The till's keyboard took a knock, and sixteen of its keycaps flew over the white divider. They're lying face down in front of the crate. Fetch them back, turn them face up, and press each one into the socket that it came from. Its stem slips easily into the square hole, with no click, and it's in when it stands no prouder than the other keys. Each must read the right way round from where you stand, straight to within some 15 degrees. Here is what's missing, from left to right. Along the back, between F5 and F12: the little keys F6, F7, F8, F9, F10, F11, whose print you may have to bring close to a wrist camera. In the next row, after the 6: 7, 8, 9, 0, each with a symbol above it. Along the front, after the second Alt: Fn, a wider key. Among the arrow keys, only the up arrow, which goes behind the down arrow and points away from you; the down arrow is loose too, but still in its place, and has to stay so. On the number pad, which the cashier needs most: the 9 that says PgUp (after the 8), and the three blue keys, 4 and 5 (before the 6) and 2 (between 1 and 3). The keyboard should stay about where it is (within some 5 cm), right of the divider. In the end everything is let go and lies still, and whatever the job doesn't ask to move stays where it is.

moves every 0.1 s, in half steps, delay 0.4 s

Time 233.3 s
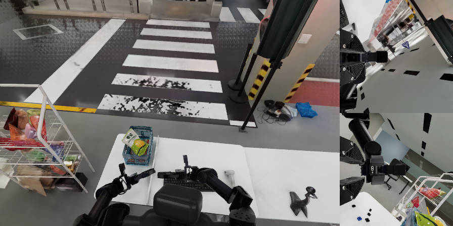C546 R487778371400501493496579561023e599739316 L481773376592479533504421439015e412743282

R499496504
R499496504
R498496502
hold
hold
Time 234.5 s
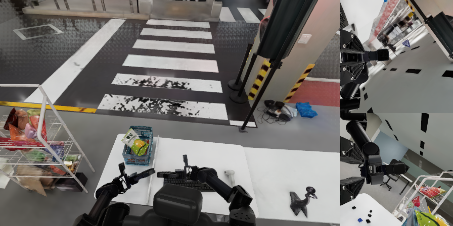C546 R487777371400500493496583555023e598739317 L481773376592477531504426433015e413744282

R499502506465500495500 L501504496535500501490
R499500508465502495500 L500504498535500501490
R499498508465502497500 L500506500535498503490
R499500506465500497500 L500506498535498503490
R499502506465500497500 L500504498535498501490
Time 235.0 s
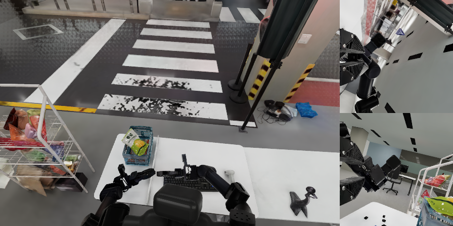C546 R486776372400500493498597525023e594737321 L482773374593470522505451413015e420748285

R499500508465500497500 L498504500535498501490
R495502505479500497500 L499502504520498501490
R488502504 L497502507
R490502500
R492502499 Le486494502
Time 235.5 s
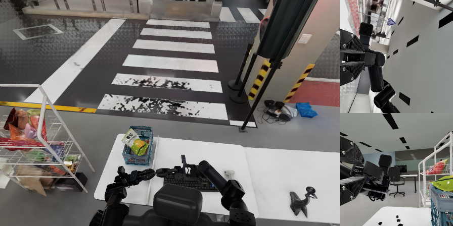C546 R485775373400500493500600493023e589736324 L482774372593466511505482402015e428751292

R494504499 Le484494502
R496502499 L503506495
hold
R500502500500500500485
R500502498500500500485
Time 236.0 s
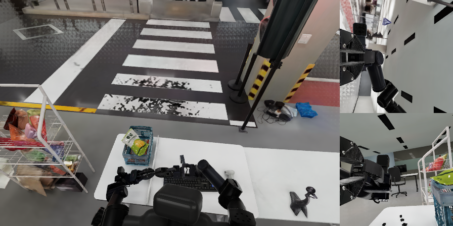C546 R483775373400500493501599488023e586735326 L481774373593465510506488401015e430751296

R500502498500500500489
R500500498500500500494
R500500500500500500494
R500498500500500500494
hold
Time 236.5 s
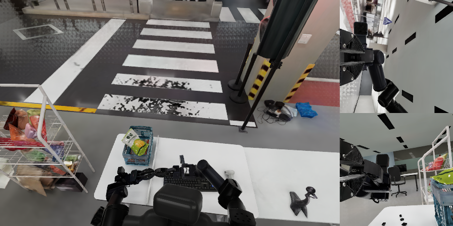C546 R482776373400501493502599488015e585735326 L482774373593465510506488401015e430751296

hold
hold
hold
L498500500500500500514
R502498500 L498500500500500500510
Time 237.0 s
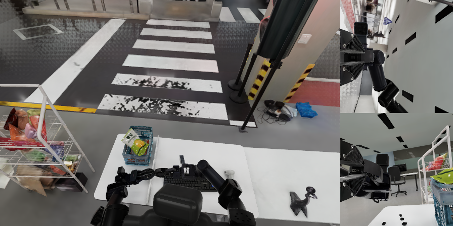C546 R483776373400501493502599488015e586736325 L482774373593466510506488401015e429751295

R516500501500500488490 L484500500490490512508
R531508501502500471490 L470500501481482523500
R553512504503500469490 L446508488482484525500
R562516507506500475490 L439514483485488521500
R556518507505500479490 L446514488486490516500
R552524510503498477490 L448522490486488516500
R555530514502498475490 L446530490485486519500
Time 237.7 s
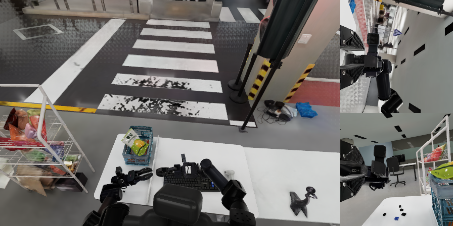C546 R486776374401513493514598488014e591735324 L477775374595477521516480403024e420748288

R549530517503500477490 L450530490486488516500
R549536515503502477490 L452530489486488516500
R551542516504500475490 L450538490485486519500
R547538515503500477490 L456534489486488516500
R545538517503500477490 L458536488486488516500
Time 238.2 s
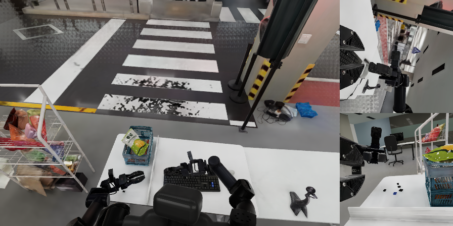C546 R500781376406533493533594492014e599732323 L463782371594497534531472409024e407739277

R549548517504500473490 L452544489485486521500
R545542517503500477490 L458538488487490518500
R543542516503500477490 L462540488486490516500
R547550517504500473490 L456548491485486519500
R541544516503500477490 L462540490486488516500
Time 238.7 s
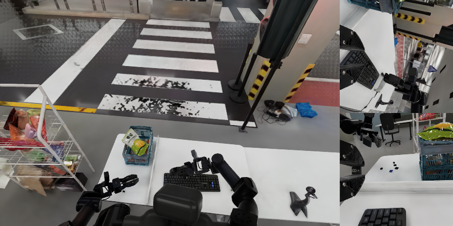C546 R511790380414550494551586494014e602729325 L451792369588517544547467418024e400732272

R541544516503500477490 L464540489486488516500
R543552518502500473490 L460548490485486519500
R537546514503500477490 L466544489486490516500
R535546515503500477490 L468544491486490516500
R539552516504500475490 L465550493485486519500
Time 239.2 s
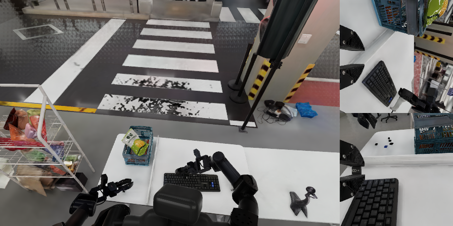C546 R521801383425566495567574496014e602726327 L440804367578537550562466429024e396725269

R535548515503500477490 L470544491486488516500
R530542511502500475490 L478538491485488519500
R526538510504500473490 L483534493483486521500
R519528507503500479490 L493520495486490514500
R515524504503500477490 L495516497486488516500
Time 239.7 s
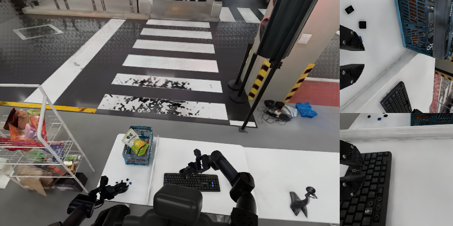C546 R529812387440580497580560498014e599725330 L430817365564556553575469442024e393722269

R515524504504500471490 L492514499483486521500
R506514499501500482490 L502504500488492512500
R504512497501500480490 L503502504488490514500
R514518502503500469490 L496508503483484523500
R500510498503498481490 L507498505490492514500
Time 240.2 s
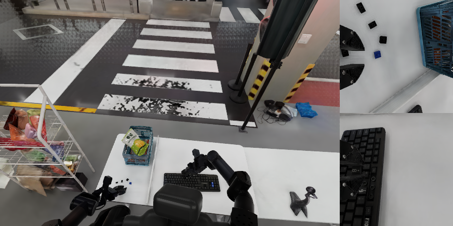C546 R535820389459591500591541499014e595725331 L425825363545574550587477456024e391718270

R502510498503498481490 L509498505490490514500
R514516502504500471490 L498508498481484523500
R504514497503500467490 L509502505479484523500
R504512497503500467490 L508500511481482523500
R502508498501498482490 L512498510492490511500
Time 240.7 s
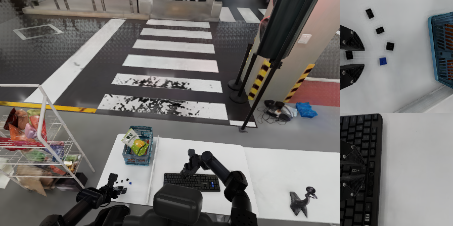C546 R536822390477597502597523500014e591727331 L423828363527585544594486469024e390717273

R502506500501498494490 L514496510
R511502504 L502498502
R509502503 L504498501
R508502501 L504498501
R508502501 L504498501
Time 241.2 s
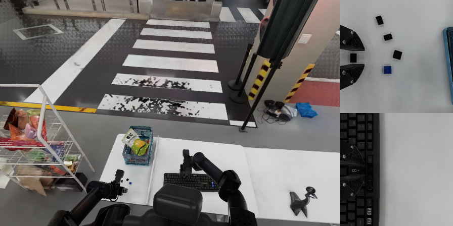C546 R536825389498600504600502501014e585728332 L423830363506594534598500482024e394724278

R506502501
hold
hold
hold
hold
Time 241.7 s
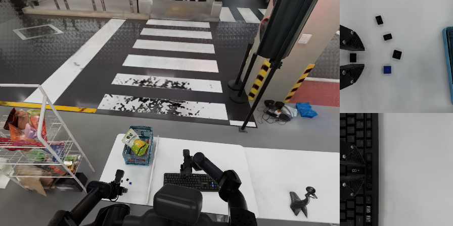C546 R537825390499600504600501501014e585728332 L423829363506594534598500482024e394724278

R502506500 L500506500
R502512500 L500510500
R500512498 L498512500
R498508498 L498510500
R498508498 L498510500
R498504498 L498506500
R498502498
hold
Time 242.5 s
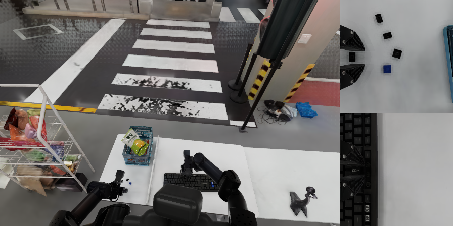C546 R538827390500600504600500501014e585728332 L423831363507594534598500482024e395725278

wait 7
R498500500 L500500500500500500485
R498498498 L500500500500500500485
L500500500500500500489
L500500498498500500494
L500500498500500500494
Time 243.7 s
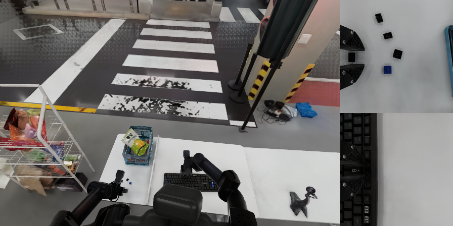C546 R538827390500600504600500501014e584728332 L423832363507594534598500482022e395726278

L500502500500500500494
hold
hold
hold
hold
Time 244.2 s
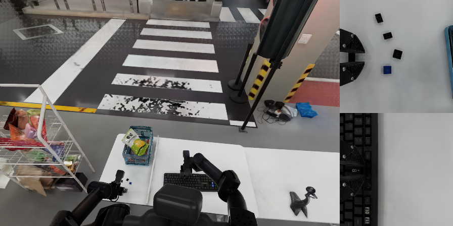C546 R538827389500600504600500501014e584728332 L423832363507594534598500482015e395726278

R500500502
hold
hold
hold
hold
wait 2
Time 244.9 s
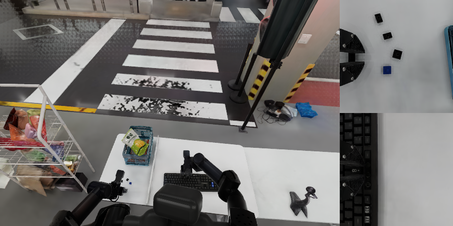C546 R538827390500600504600500501014e584728332 L423832363507594534598500482015e395726278

hold
R500500500500500500514
R500500500500500500506
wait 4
R500496500
R500492500
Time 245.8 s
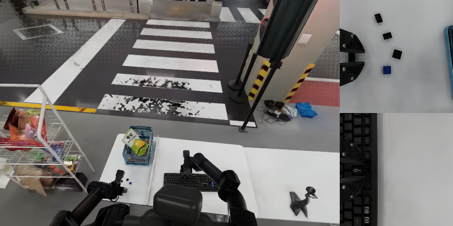C546 R538827390499600504600500501020e584728332 L423832363507594534598500482015e395726278

R500494500500502500486
R502496500500502500486
R502504500500500500491
R502508498
R502510498
R500508498
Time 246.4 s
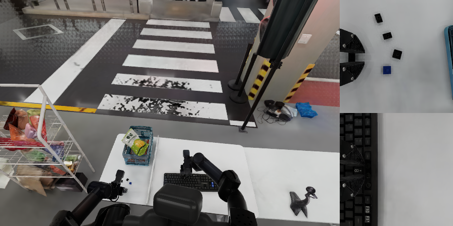C546 R538826390500600504600500501011e584728332 L423832363507594534598500482015e395726278

R500506498
hold
hold
hold
R498490498502496514515 L504486499504504485490
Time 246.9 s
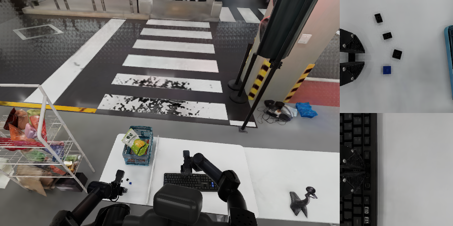C546 R538827390500600505600500501003e584728332 L423832363507594534598500482015e395726278

R496478499507490529515 L508472501508506470490
R487468492509488533511 L516456512509506470490
R463464484509488531500 L538450520512506472490
R461474484507490521500 L535462519509504480490
R465478485507492521500 L537464518507504481490
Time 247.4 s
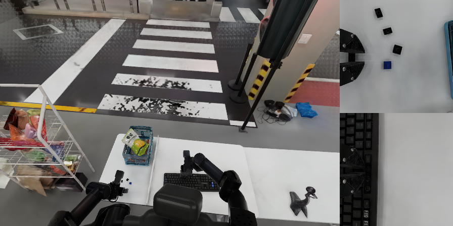C546 R536826390492600506600508504010e587728331 L425831363515593535598491480015e394724277

R455474483508490527500 L550456524510506472490
R467480485505492519500 L536464523509504480490
R465482483505492521500 L534466521509504480490
R453476483508490527500 L552458524510506472490
R467484483505492519500 L538466520509502480490
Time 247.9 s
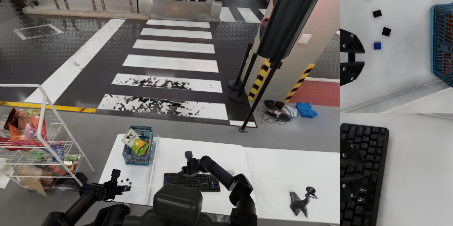C546 R528819387468594511594531514017e599729326 L435822365538584539592470474015e391719275

R465482483505492521500 L538466522509502480490
R455476483508490527500 L552456522510506472490
R467484485505492519500 L538466522507504479490
R465482483505492521500 L538466520507504479490
R457476482508490527500 L550458523510506472490
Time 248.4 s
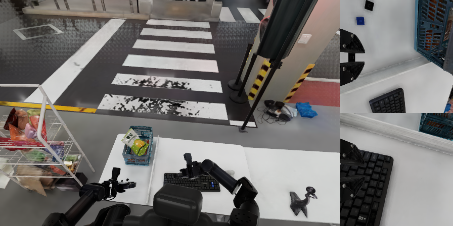C546 R518814383449585513585548524017e604731322 L445814368555572542583455468015e392720274

R467484481505492519500 L538466520509502480490e516524500
R465484481505492519500 L538466520509502480490
R457476482508490527500 L550454523510506472490
R467484483505492519500 L536464523509504478490
R469484483505494519500e494518485 L536464521509504480490
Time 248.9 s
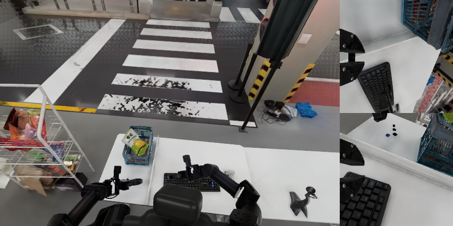C546 R507809379430571512570563534017e606733319 L458806372571556543570440462015e394725275

R454474481508490527500e489520483 L546456521510504474490
R463480482503492522500 L537464518507504479490
R465478485505492519500 L535464519507504479490
R459472486508492527500 L544452523510504472490
R467480485505494521500 L537462518509502478490
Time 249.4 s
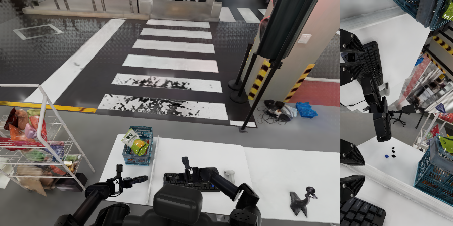C546 R497803375417554510553573544017e605735316 L469797375583537542554429455015e399731276

R469480483503492522500 L535458519509504478490
R459464482509488529500 L546444521511506470490
R450456479509486533500 L552434524513506466490
R454456479509488533500 L550432523511506466490
R463450486509488533500 L542426522511506466490
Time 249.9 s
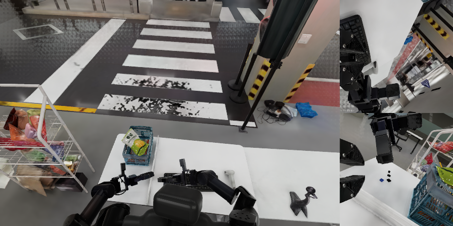C546 R487797371406535506533579551017e602739314 L479789378590516540537422449015e405737280

R469446485507488533500 L535422519511506466490
R485468496505494517500 L516452514507502481490
R496494501 L502482510505500495490
R503502504 L495496505
L497494505
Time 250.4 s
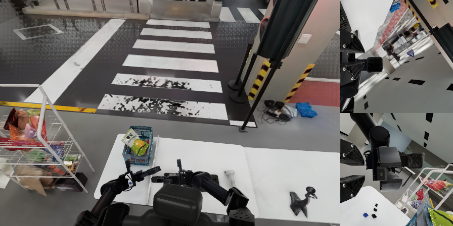C546 R476784366400505495501580560017e595742315 L492772381593485534508420441015e413744285

L497494505
L497494505
L497494505
L498496502
L498496502
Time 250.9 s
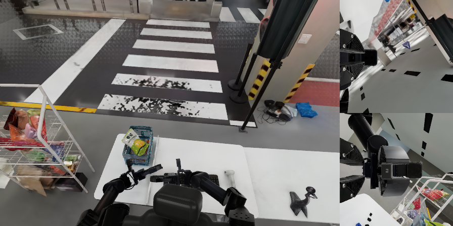C546 R475781365400500493496579561017e593742315 L493769382592479533503421439015e415745287

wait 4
R510500500514500502500 L488502500484500499490
R523500503531500501500 L477502497469500497490
R530500499535500503500 L467504493465500499490
R532498497533500503500 L466506491465500499490
R532498499533500503500 L464510489464500500490
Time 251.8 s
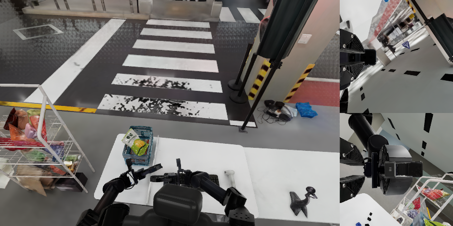C546 R476781366400500494496577563017e593742315 L493768383592479533503420441015e415745287

R531496503535498503500 L466512489463500498490
R528492508535498503500 L467516485465500497490
R526490514535500503500 L469520483464500500490
R515486520535500503500 L478526477464500500490
R505482521533500503500 L486526476467500499490
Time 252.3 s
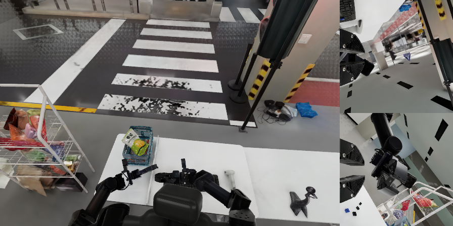C546 R483780367400500494495554584017e598742313 L485769382592489539502405468015e408740285

R500484514520500501500 L493520481477500497490
R491490509516500501500 L502516488482500499490
R487492508518500501500 L508516489480500499490
R483492507519500503500 L512514486480502499490
R489492506514500502500 L510514486484502499490
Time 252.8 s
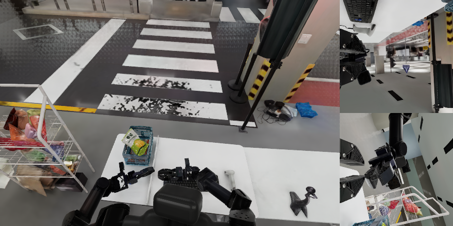C546 R488777372400501494494527596017e598741313 L479773378591499541500400497015e405737284

R486496502508500501500 L507510491492500499490
R486498500 L503506495
R487500496 L502504498
R491500495
R491500497
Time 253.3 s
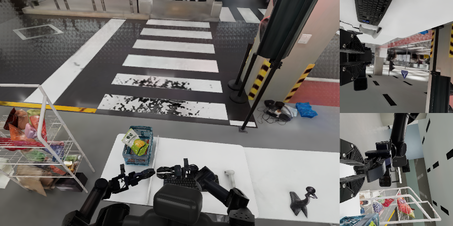C546 R485775374400500494494513599017e596742314 L481776376591504540499401512015e404737284

R491500497
R493500497
R497502496500498500483
R497502496500498500483
R497500496500500500489
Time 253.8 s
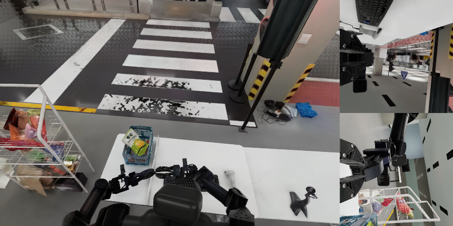C546 R483775374400500494494512599017e594742315 L481776376591504541499401512015e404737283

R497500496500500500492
R497500496500500500492
R497500496498500500492
hold
hold
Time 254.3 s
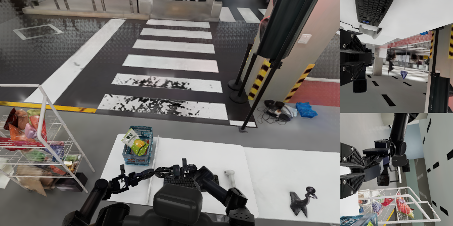C546 R483775374400500494494512599008e594742315 L481776376591504541499401512015e405737283

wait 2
R500500498 L500500498500502500514
L500500498500502500510
R518500501502498486492 L484500499502502514507
R537504504505498469492 L467500499503504530500
R561506517507500469492 L446504502505504532500
R570510519506500475492 L438512502506504525500
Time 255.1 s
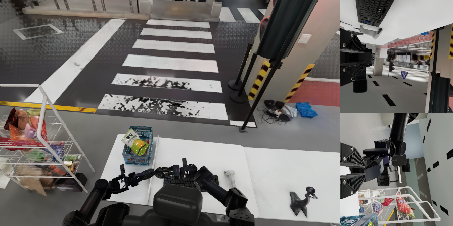C546 R483775373400500494494513599008e595741315 L481777375592504540499401513019e404736283

R572522519504500475492 L438522502504504524500
R570526523504502475492 L440530503502504526500
R567530526504502475492 L442536507504504526500
R567536526504500475492 L444536507504504524500
R563536529504500477492 L448540506502504524500
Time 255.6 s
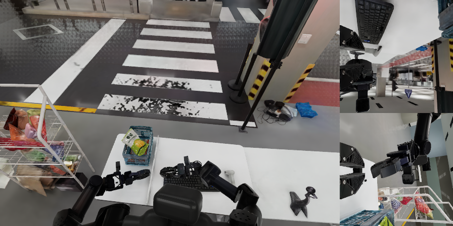C546 R494778374403522493496512599008e607734316 L472779374590523537521403510023e398729283

R564540533504502475492 L450544506502504524500
R563542531504502475492 L452546505504504524500
R562542531504502475492e505490503 L455548507504502524500
R562546531504502475492e501494506 L457548509504502524500
R558542533504502477492 L459548506502504524500
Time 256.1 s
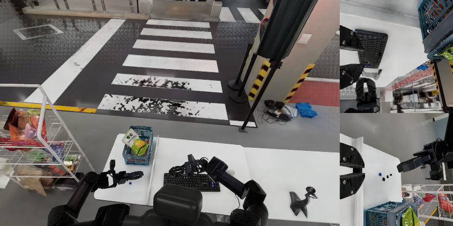C546 R509787379410542494497509600008e613728318 L459789375584542534542410506023e395724286

R558546531504502475492 L459548508502504524500
R555548530502502475492 L459552508504504526500
R553548528502502475492 L461552508504502524500
R553550528504500475492 L467552507503502522500
R551552528504500475492 L467554507504504524500
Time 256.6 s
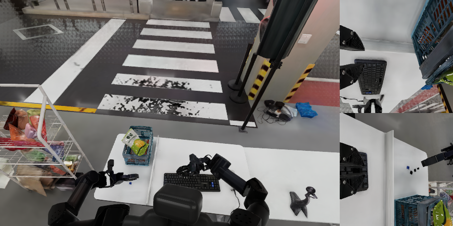C546 R523799385421561495499506600008e614725319 L449802376575558532561421502023e395724288

R549550527503502477492 L471550507501504522500
R531530519502502486492 L481530505502502512500
R527524516503502481492 L483526505503502518500
R527526516504500475492 L478532503504504526500
R518520513505500479492 L490524502503504520500
